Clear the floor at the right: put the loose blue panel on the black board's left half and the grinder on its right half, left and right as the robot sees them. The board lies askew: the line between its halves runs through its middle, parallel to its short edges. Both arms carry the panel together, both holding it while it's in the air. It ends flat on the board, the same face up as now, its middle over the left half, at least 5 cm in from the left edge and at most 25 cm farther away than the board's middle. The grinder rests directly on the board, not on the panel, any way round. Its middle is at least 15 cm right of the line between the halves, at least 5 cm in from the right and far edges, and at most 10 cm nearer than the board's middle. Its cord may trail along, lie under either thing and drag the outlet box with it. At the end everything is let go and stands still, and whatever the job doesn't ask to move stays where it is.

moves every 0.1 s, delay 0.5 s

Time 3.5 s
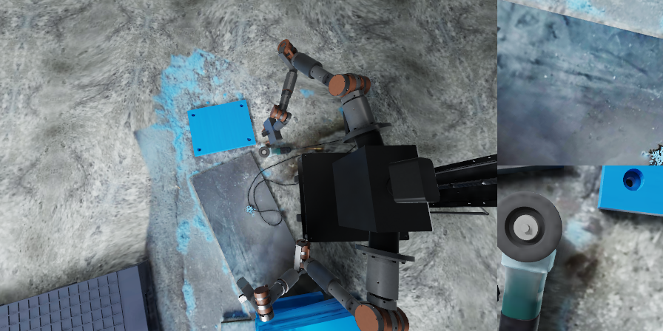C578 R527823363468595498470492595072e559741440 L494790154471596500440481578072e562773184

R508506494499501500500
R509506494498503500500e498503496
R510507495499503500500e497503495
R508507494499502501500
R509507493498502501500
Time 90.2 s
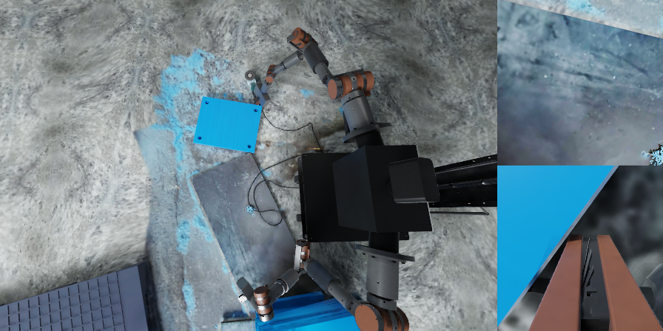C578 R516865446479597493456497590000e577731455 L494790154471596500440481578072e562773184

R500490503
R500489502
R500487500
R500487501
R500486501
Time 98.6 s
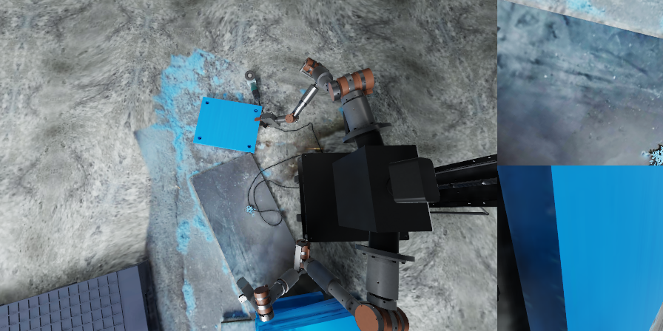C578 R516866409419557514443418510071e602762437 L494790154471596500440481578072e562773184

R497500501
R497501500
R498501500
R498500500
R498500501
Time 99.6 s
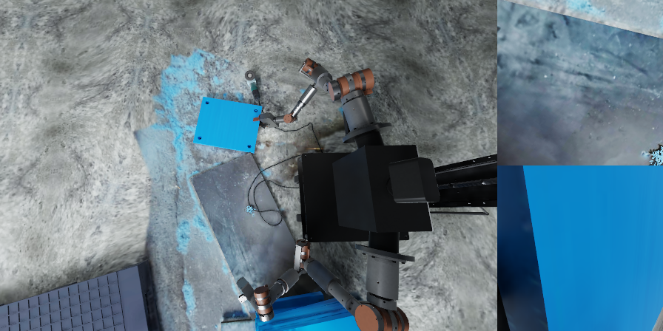C578 R513866409419557514443418510071e600762436 L494790154471596500440481578072e562773184

hold
R499501500
R498501501
R499499500
R500497500
R500495500
R500493500501500501500
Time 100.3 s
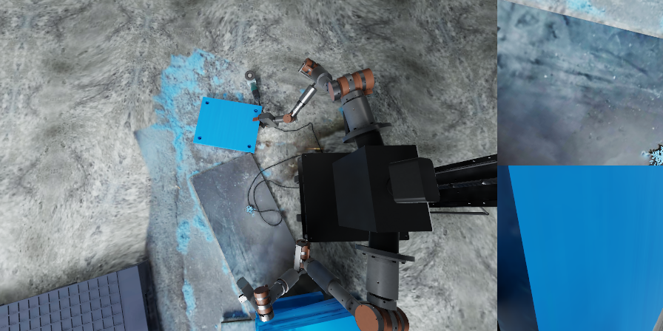C578 R513866409419557514443418510071e600762436 L494790154471596500440481578072e562773184

R500489500501500504500
R500487500500500505500
R500488500501500504500
R500487500501500505492
R501486500501500507492
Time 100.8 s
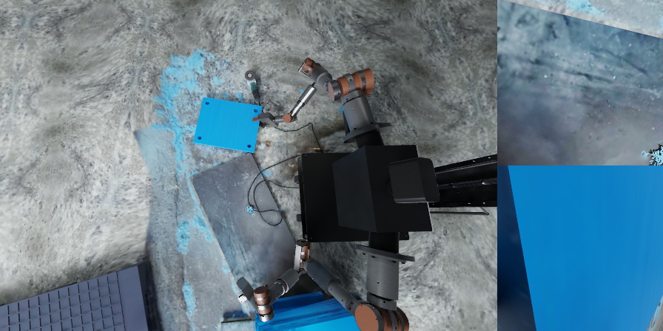C578 R512865409419557515444418510071e600762437 L494790154471596500440481578072e562773184

R501489500501500506500
R500489499501500505487
R499487499501500506487
R499488500500500506495
R499488500501500506486
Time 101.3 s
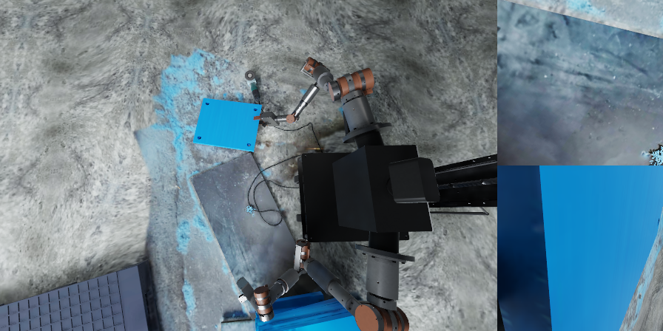C578 R513858409414548516452412507066e603761437 L494790154471596500440481578072e562773184

R499487500501500507486
R499490499500500505495
R498490500501500505489
R497486501501500507489
R497488500501500506500
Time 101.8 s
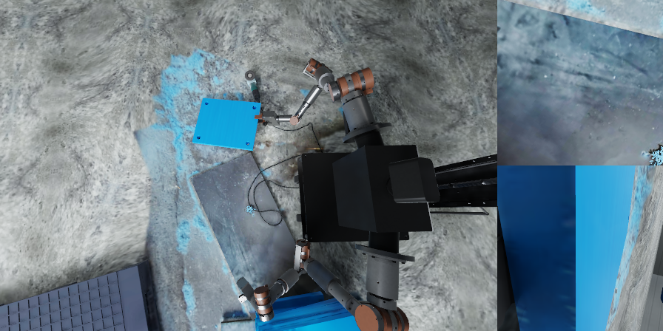C578 R513852409409539516462408506047e607762436 L494790154471596500440481578072e562773184

R498495500
hold
hold
hold
R500499499500500500464
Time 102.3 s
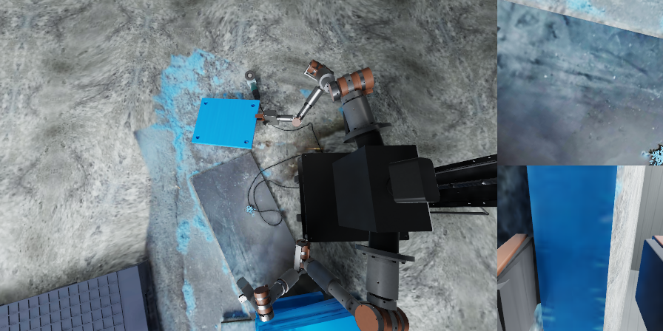C578 R512845409405528517472404504036e609763435 L494790154471596500440481578072e562773184

R500499499500500500464
R499500500500500500475
R500500500500500500475
R500500500500500500475
hold
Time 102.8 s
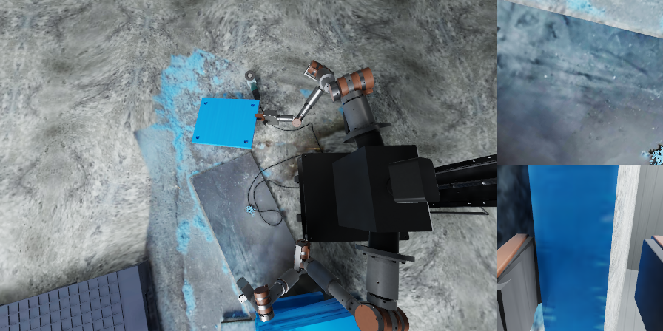C578 R512845409405528517473404504026e609763435 L494790154471596500440481578072e562773184

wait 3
R500495496499501499490
R500490493499501498490
R500489492499501497490
R500489492499502497490
R499489493499502498490
R499490492499501497490
R499490492499501497490
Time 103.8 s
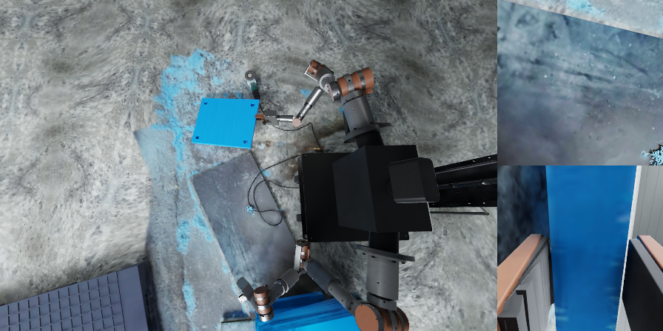C578 R512843408406529518471404505026e608763436 L494790154471596500440481578072e562773184

R499489492499502498490
R499489492499502497490
R498490492500501497490
R498490492500501498490
R498489492499502498490
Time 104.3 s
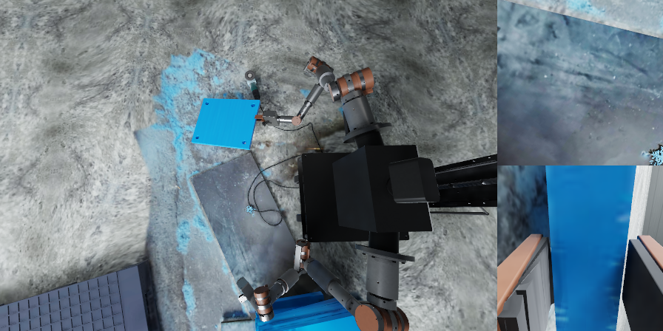C578 R511837404408534520466406507026e607760439 L494790154471596500440481578072e562773184

R498489492499502497490
R498489492499501497490
R497490492499501498490
R497490493499501498490
R497489492499501497490e486497502
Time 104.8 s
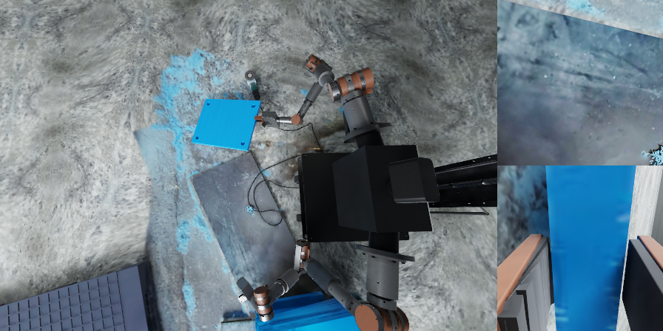C578 R511832400411539523462408509026e604759440 L494790154471596500440481578072e562773184

R497489492499502497490e484498501
R496488491499502498490
R497491492499501498490
R497491493499501498490
R496489493499501497490
